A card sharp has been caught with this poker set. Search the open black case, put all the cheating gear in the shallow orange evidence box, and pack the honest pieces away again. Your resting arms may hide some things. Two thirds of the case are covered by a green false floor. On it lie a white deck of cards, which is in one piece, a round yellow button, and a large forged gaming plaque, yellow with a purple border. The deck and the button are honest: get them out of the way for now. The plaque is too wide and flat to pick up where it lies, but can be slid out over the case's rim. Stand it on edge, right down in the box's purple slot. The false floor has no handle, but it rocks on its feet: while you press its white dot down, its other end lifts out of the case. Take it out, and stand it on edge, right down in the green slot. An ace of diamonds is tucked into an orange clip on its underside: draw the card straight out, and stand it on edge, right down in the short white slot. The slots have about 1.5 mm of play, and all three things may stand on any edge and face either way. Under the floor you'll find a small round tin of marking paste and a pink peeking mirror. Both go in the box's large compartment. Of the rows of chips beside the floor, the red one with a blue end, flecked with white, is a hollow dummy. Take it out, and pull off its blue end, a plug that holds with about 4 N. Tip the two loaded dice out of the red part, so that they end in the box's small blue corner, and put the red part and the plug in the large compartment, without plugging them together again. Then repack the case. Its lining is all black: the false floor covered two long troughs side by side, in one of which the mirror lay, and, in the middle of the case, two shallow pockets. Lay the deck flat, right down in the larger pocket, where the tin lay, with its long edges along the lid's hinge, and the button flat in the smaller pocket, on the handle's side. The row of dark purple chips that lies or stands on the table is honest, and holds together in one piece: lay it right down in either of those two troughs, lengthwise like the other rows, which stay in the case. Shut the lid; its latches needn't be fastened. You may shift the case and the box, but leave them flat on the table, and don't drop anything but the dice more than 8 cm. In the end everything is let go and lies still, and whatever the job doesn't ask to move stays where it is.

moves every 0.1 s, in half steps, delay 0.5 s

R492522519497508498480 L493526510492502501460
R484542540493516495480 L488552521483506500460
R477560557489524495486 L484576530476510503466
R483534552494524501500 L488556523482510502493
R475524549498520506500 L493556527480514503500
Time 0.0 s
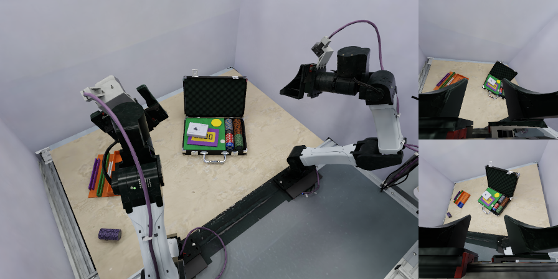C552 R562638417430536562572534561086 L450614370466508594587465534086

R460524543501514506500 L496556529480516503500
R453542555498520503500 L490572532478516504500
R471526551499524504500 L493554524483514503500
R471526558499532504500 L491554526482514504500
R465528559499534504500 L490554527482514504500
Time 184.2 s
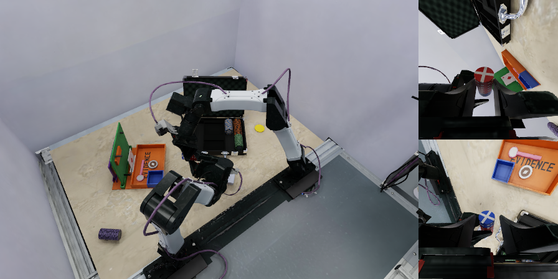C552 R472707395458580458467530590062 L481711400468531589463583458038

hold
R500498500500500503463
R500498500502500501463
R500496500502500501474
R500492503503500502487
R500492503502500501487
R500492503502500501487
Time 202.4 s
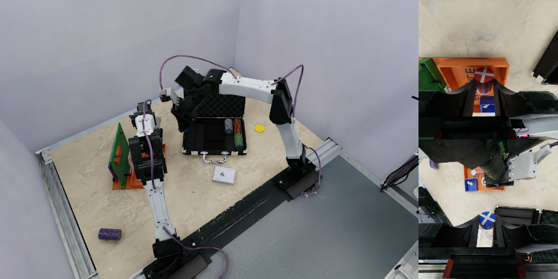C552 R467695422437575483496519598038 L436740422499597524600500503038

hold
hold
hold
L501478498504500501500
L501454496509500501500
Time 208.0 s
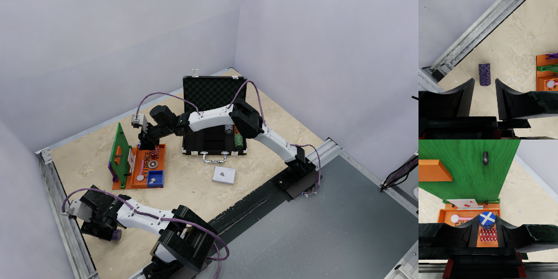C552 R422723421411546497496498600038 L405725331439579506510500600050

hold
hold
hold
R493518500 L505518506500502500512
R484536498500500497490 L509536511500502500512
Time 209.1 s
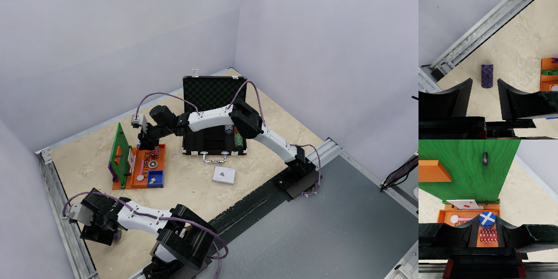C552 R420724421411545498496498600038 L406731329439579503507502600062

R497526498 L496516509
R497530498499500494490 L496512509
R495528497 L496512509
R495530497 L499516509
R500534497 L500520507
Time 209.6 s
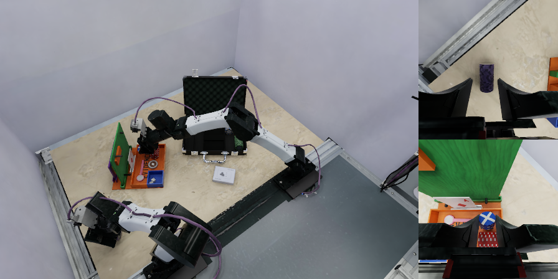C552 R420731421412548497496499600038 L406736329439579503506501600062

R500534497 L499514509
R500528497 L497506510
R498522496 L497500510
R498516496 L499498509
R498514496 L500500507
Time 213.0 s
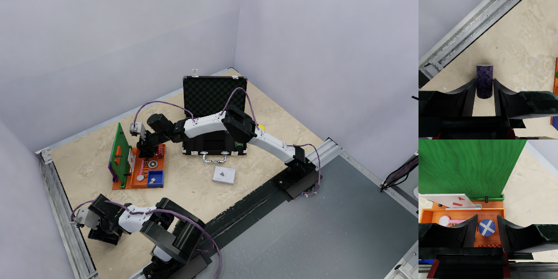C552 R419736421413549497496499600050 L406741330438578504507500600039

R581476506494508481500 L509448526500518503490
R591492506492508477500 L518458533504526505490
R612496501491510471500 L526456543504532508490
R588478504494508481500 L515458538506526509490
R582466499496508485500 L515462540507528510490
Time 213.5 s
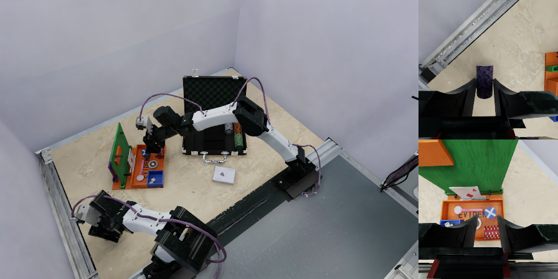C552 R431722418415553497498502600050 L408732332438578506511500599039

R583468493496508485500 L518466540507530510490
R604482485495508479500 L525464547509534511490
R588486487496506482500 L520468541507528510490
R588486484497506483500 L524474539506528509490
R589486482498506482500 L528480537505530506490
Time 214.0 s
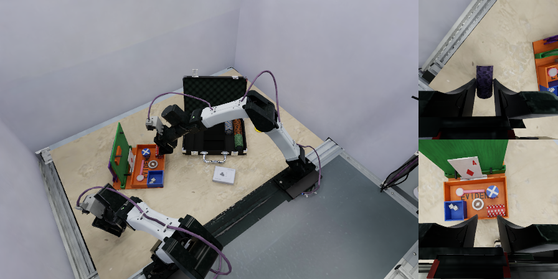C552 R444724417423563497501506600050 L413729336439578515524500597039

R605494477496506478500 L533478543506534509490
R586490480498506482500 L524480535507528507490
R586492473497504483500 L526480536507528507490
R588496467498504482500 L529482535507530507490
R605504462499506477500 L534480542506536509490
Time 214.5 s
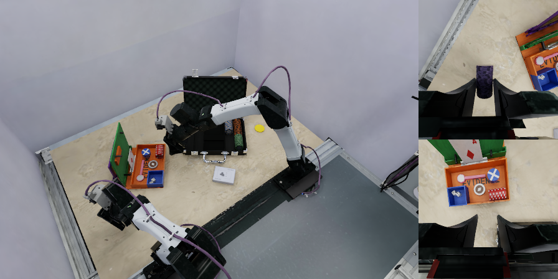C552 R459724415429571499506508600050 L418726343440575527540499592039

R585500470498506482500 L528480537507530507490
R585500470500506483500 L526480536507528507490
R590504471498506482500 L527478539509530509490
R607512463499506477500 L534476546510534510490
R588506469500506480500 L527476539509528509490
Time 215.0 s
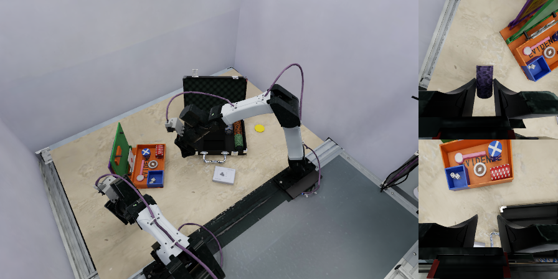C552 R473724411437578500509508599050 L423724349444573539556499583039

R588506469501506481500 L525476540510528510490
R590510471502506480500 L526474543510530510490
R605518467502508477500 L530470548512534511490
R591514472502506480500 L523470543513530509490
R581512476503506482500 L519468543515526510490
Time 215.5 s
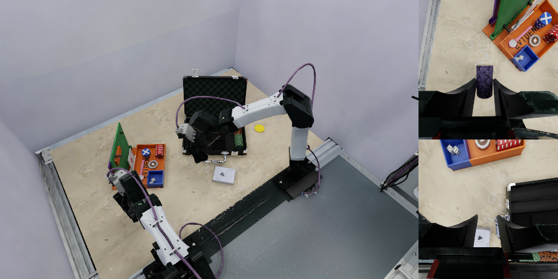C552 R487725404444583501513507599050 L430723355450571550570499571039

R570510484502506484500 L514466542515522510490
R569512485502506484500 L514464542517522510490
R566512486502506484500 L511466540516520509490
R560510489503504485500 L508466537516516509490
R555510492502504487500 L507466535516516509490
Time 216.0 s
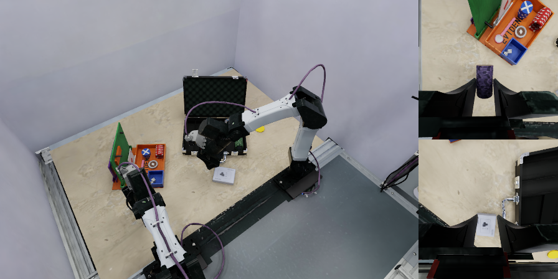C552 R498726399450587502515506599050 L435722359457571556580500560039

R551510494502504487500 L506468533514514508490
R550508496502504487500 L504468532514512508490
R549508493504504488500 L504468532514512508490
R549508493504502488500 L506468533514514508490
R545508495503502490500 L502468531515512506490
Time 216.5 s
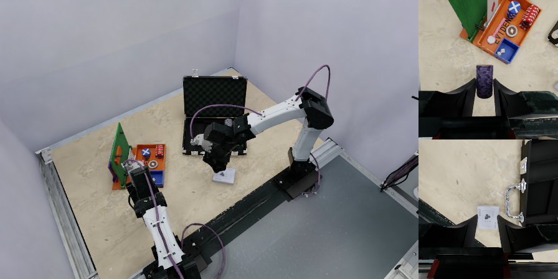C552 R505727396455589503517505598050 L438722362461569561585501553039

R539506501503502490500 L499468529515508506490
R535506503501502491500 L499468526515508506490
R532506503501502491500 L497468525514506505490
R532506503503500492500 L497470525514506505490
R529504504503500492500 L497470525514506505490
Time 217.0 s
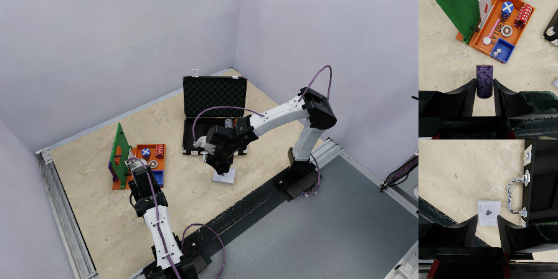C552 R508728394457590504518504598050 L439721363463569563587502549039

R528504503503500492500 L497470522513504506490
R516502502502500494500 L497474518511504505490
R510504500 L498478513508502503490
R504504501 L497482508506500502490
L498486506
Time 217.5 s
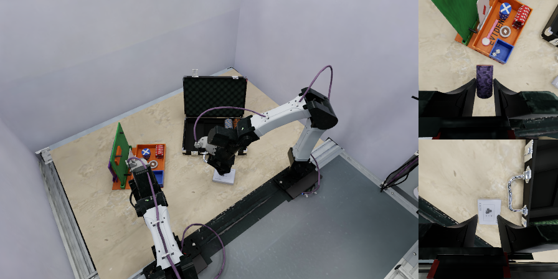C552 R510729394458591505519504598050 L439721364464568564588501548039

L498488503
L499494502
hold
hold
hold
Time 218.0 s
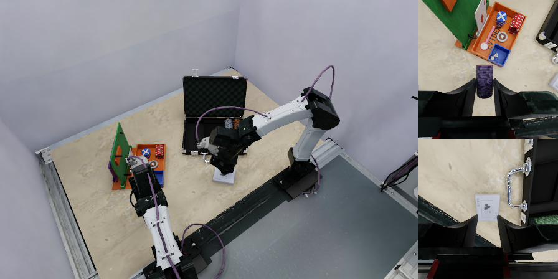C552 R513729395461592506519502598050 L439718366464564568589501546039

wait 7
R498500499500500500535
R498500499500500500535
R498500499500500500525
hold
hold
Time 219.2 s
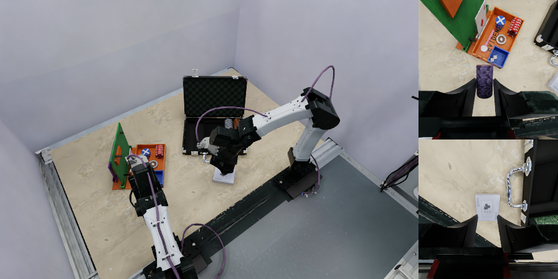C552 R513729395461592506519502598050 L439717367464563568589501546039

hold
hold
R498518499500500493500
R498534499499500487500
R498536499499500487500
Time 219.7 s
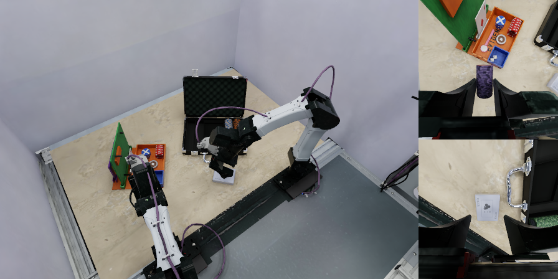C552 R513729395461592506519502598084 L439717367464563568588500547039

R493530500500502490500
R486516500501502496500
R483512500500502497500
R484506498
R484504498500502500500
R484504498500502500500
R484508498500502497500
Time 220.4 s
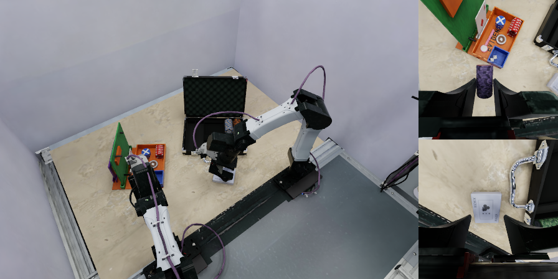C552 R514736395470595506519500598084 L439717367464564568588500547039

R487512498501502496500
R488508499
R490502500
R490496500
R490492500
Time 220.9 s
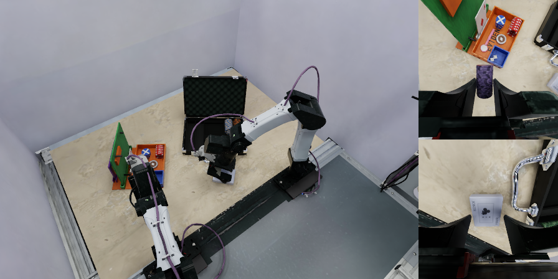C552 R514740394474596506519499598084 L439717366464564568588500547039

R490492500
R490492500
R490494500
R493494500
R496498499
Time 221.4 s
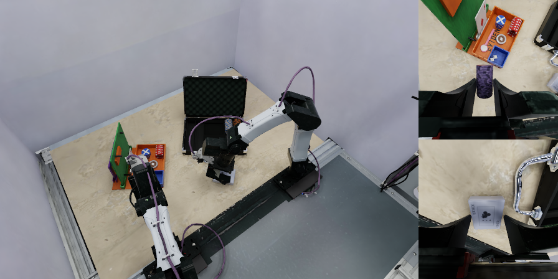C552 R514741394476597506519498598084 L439717366464564568588500547039

hold
hold
hold
R500500500498498499471
R500500500498498499471
R500500500498498499479
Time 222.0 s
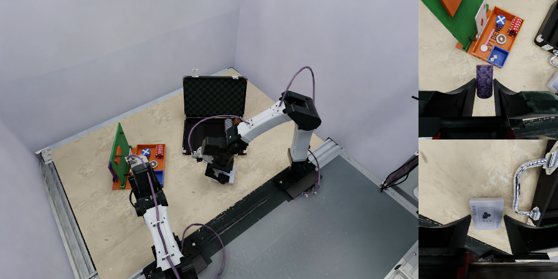C552 R512741394475597506520499598084 L439717366464564568588500547039

R501500498498498499485
R501500498498498499485
R500500500498498499485
hold
hold
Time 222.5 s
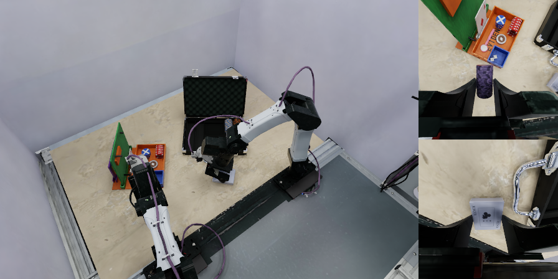C552 R512741394475597507520499598072 L439717366464564568588500547039

R504478498500498507490
R504456498498498516490
R504418501500500532490
R506384502499500543490
R496396527500498534490
R486426551503494520490
R478464573504494501490
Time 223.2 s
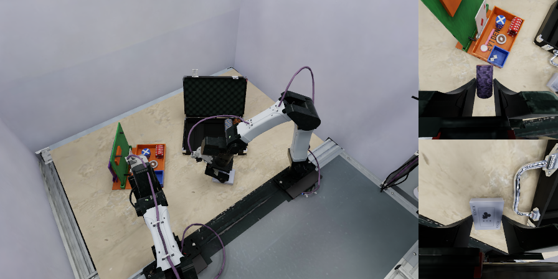C552 R512740394474596506520499598072 L439717366464564568588500547039

R485486558503494495490
R481486558503490495490
R483484559503486495490
R474480575505486496490
R479484564504490498490
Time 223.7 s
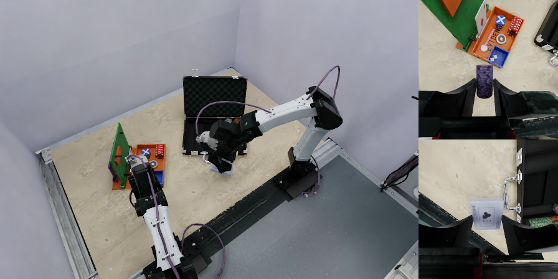C552 R508722400455589506519503598072 L439717366464564568588500547039

R485488563504488498490
R489490563502486497490
R485488580502486497490
R487490567504490498490
R492494566503488500490
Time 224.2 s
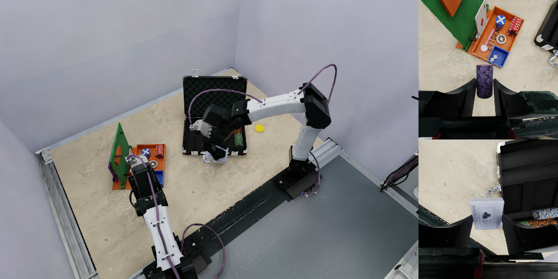C552 R503719413457590508516499599072 L439717366464564568588500547039

R496496564501486498490
R495498580501486498490
R496498568503490500490
R500504566503488500490
R502512563502486501490
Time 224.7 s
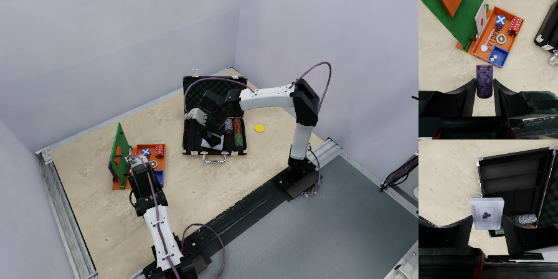C552 R500718426458590508512496599072 L439717366464564568588500547039

R500516579502486501490
R502512566500490503490
R504518564502490504490
R502518553502490504490
R497520552503490507490
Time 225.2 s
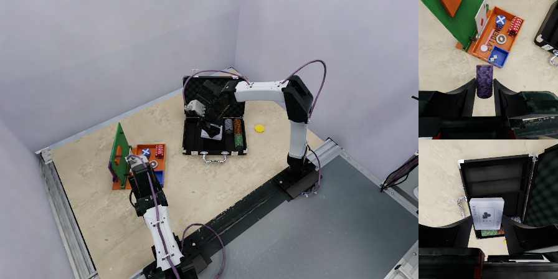C552 R499718439459591507506495600072 L439717366464564568588500547039

R495520555503492507490
R494514550504492508490
R488512533503494507490
R486512520501494506490
R486512512498496506490
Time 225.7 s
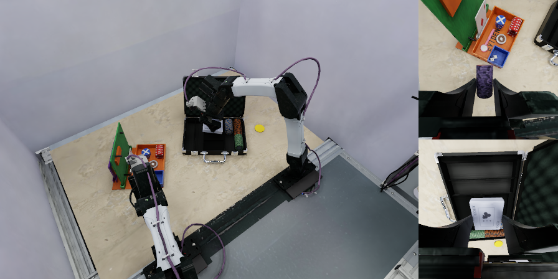C552 R501724453461592506503495600072 L439717366464564568588500547039

R489512509497496505490
R489512509
R489510512499500504490
R490512510498500503490
R490506510
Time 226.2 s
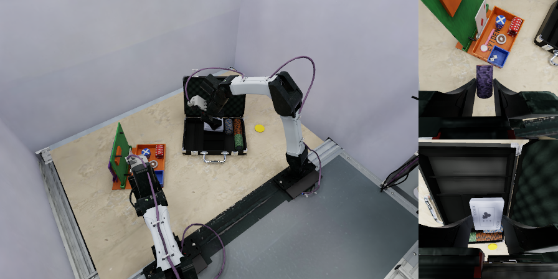C552 R501728457462592505500495600072 L439717366464564568588500547039

R491500509
R494496508
R494492508501500506490
R494492508501500506490
R494494508501500506490
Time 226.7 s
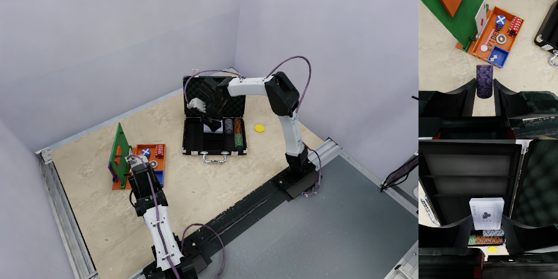C552 R501732457463593503499497600072 L439717366464564568588500547039

R494494508501500506490
R494494505
R495494504
R496496499
R497496500
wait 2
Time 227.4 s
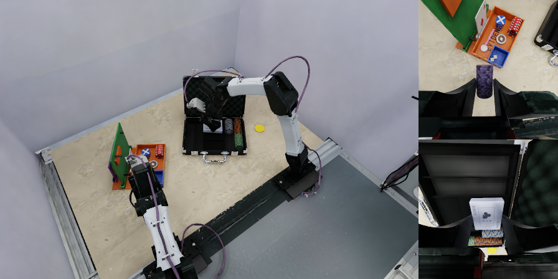C552 R501732458462592503500497600072 L439717366464564568588500547039

hold
R503504500
R506510499498500499490
R510516500
R514524498496502495490
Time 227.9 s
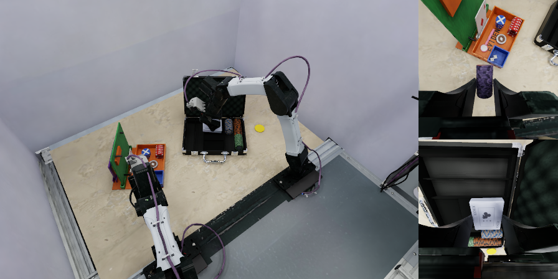C552 R500732458461592503499497600072 L439717366464564568588500547039

R520524497496502495490
R525526493495502494490
R527526493495504494490
R531526490493504493490
R526524491495502494490
R520522490495502494490
R517522490495500494490
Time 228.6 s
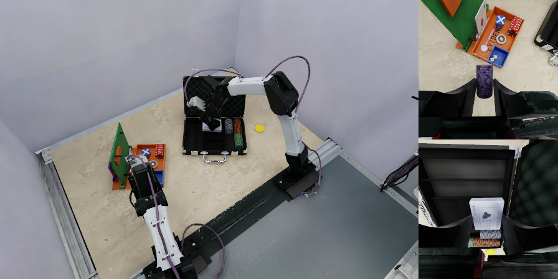C552 R500732460460592504500496600072 L439717366464564568588500547039

R518524488495500494490
R515526486495500489490
R512526484498500486490
R512528484497500483490
R510528485497500480490
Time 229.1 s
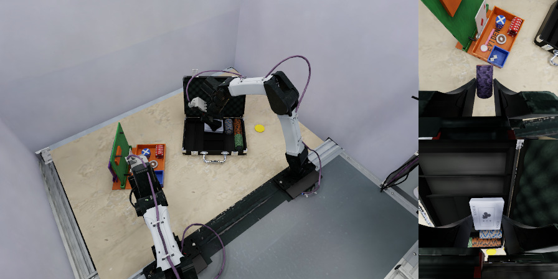C552 R502733460461592503501497600072 L439717366464564568588500547039

R512530486496500478490
R512530486496500478490
R515530486497500480490
R515528486497502483490
R515526486496502485490
R515526486496502485490
R515526486496502485490
R515526486496502488490
R515524486495502489490
